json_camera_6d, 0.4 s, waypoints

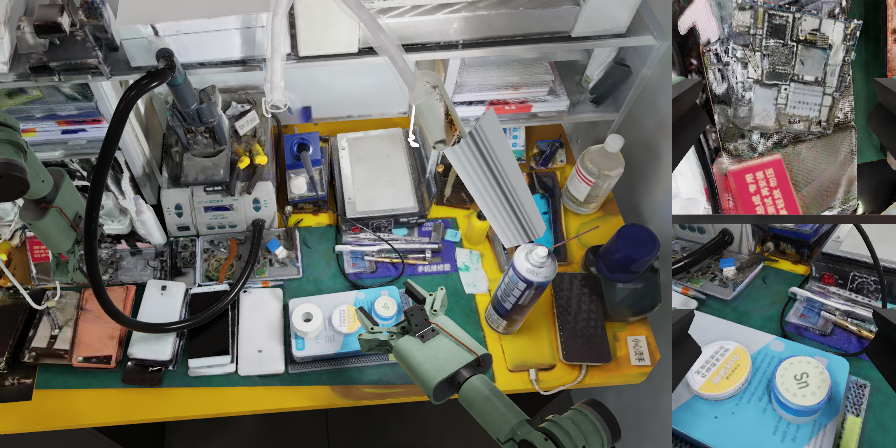R 73 115 903, -46 -43 77, 86 -43 27, 75. L -428 58 1020, 1 53 85, -15 84 -52, 73. Camera 941, 0 -52 -85
{"right": {"position": [0.073, 0.115, 0.903], "rotation": [-0.218, -0.789, -0.575, 0.858, -0.435, 0.272], "gripper": 0.075}, "left": {"position": [-0.428, 0.058, 1.020], "rotation": [0.989, 0.121, -0.081, -0.145, 0.842, -0.520], "gripper": 0.073}}

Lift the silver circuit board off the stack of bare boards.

{"right": {"position": [0.073, 0.115, 0.903], "rotation": [-0.218, -0.789, -0.574, 0.858, -0.435, 0.272], "gripper": 0.075}, "left": {"position": [-0.432, 0.060, 1.025], "rotation": [0.985, 0.141, -0.094, -0.170, 0.839, -0.517], "gripper": 0.075}}
